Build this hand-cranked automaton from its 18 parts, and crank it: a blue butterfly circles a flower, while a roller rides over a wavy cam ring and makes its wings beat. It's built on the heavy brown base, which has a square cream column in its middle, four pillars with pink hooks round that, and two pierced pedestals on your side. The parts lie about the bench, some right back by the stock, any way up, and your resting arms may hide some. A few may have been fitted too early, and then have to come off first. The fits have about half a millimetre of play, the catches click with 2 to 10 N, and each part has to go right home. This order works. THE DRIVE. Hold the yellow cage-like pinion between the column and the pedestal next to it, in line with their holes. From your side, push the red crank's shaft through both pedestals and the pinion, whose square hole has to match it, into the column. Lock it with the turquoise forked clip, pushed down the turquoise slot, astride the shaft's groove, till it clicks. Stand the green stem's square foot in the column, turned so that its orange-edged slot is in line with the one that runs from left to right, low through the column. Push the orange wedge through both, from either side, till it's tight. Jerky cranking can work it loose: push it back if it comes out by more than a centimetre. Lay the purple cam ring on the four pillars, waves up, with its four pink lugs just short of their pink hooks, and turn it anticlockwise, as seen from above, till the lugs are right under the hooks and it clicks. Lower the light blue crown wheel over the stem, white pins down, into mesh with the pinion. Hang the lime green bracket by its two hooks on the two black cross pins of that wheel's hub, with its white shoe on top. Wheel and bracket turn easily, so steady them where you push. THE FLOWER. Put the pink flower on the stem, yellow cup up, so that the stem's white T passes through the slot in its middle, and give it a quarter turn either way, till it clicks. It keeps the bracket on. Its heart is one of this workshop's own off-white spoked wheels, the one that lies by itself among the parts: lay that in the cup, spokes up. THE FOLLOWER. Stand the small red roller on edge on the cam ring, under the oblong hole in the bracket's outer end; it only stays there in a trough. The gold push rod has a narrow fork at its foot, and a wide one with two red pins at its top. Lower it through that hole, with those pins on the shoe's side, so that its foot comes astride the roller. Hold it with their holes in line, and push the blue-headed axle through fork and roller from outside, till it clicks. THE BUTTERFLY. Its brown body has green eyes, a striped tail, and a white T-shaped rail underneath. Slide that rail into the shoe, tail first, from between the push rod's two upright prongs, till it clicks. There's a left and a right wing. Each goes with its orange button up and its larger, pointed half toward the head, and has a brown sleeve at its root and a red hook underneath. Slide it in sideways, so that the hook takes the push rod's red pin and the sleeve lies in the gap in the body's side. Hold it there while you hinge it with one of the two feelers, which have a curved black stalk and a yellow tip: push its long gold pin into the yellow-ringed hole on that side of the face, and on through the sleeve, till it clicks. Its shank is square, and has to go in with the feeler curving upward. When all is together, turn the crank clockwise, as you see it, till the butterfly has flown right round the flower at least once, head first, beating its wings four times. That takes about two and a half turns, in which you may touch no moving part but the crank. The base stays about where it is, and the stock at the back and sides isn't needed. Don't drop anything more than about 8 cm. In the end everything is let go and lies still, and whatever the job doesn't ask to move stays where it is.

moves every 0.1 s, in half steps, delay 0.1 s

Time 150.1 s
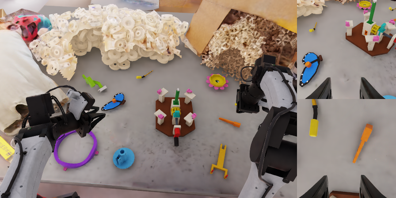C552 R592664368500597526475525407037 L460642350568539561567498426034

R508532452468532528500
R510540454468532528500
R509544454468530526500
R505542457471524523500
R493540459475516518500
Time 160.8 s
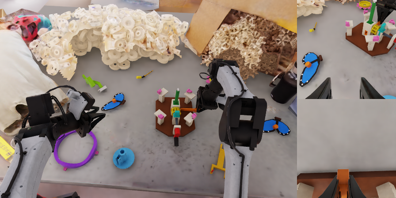C552 R555684380475597502496501400011 L460642350568539561567498426034

hold
R498496500
R494496501
R490496502
R490494502
R488494502
R488494502
R486494502
R488494502
R486494502
R486494502
R482494503
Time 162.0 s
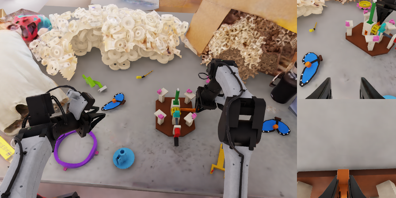C552 R553684380475597501497500400011 L460642350568539561567498426034

R482494503502498502490
R484494503
R486494502
R486494502
R486494502
R486494502
R486494502
R488494502
R488494502
R488494502
R488494502
R488494502
R490494502
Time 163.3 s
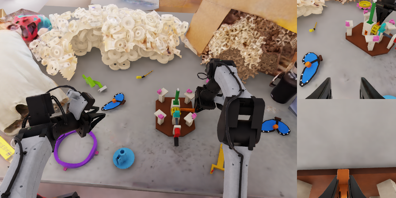C552 R553684380476597502497501400011 L460642350568539561567498426034

R490496502
R490496502
R490496502
R496498501
R502498500
R506498499
R508500499
R514500498
R520500499
R522498498
R524498498
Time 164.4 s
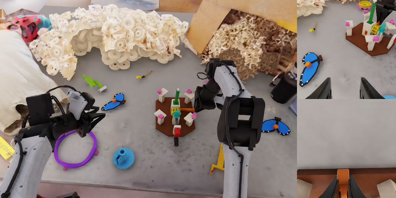C552 R553684380476597502498502400011 L460642350568539561567498426034

R520498497
R516498497
R516498497
R516498497
R516498497
R516498497
R516498497
R514498498
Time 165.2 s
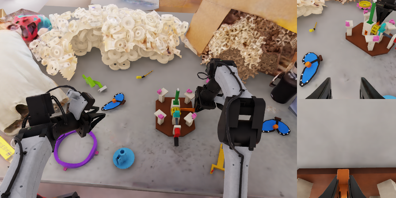C552 R553683380473596502498502400011 L460642350568539561567498426034

R514500498
R514500498
R512502500
R510504498
R510504500
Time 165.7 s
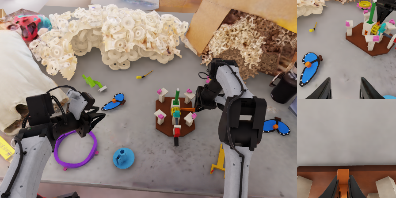C552 R553683380472596502498502400011 L460642350568539561567498426034

R510506498
R508506499
R508506501
R506504501
R506504499
R504504499
R502504500
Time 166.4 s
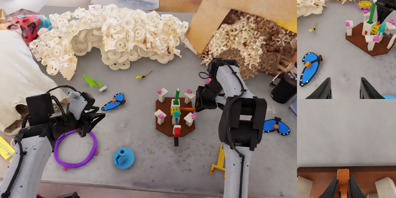C552 R554683380473596502498502400011 L460642350568539561567498426034

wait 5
R504504501
R508504501
R506504501
R500504502
R494504501
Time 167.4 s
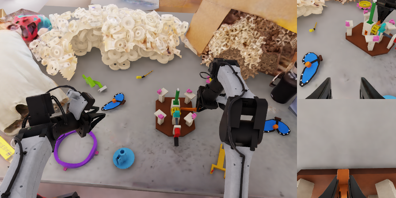C552 R555683380473596503497502400011 L460642350568539561567498426034

R490504502
R488504502
R490504502
R494504501
R494504501
R494504501
R494504501
R494504501
R494504501
R494504501
R494504501
R496504501
R498504502
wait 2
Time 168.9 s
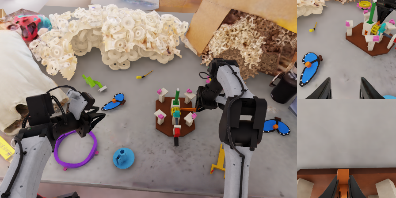C552 R554683380473596502498502400011 L460642350568539561567498426034

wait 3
R498498498
R493498497
R493498497
R491498497
R491498497
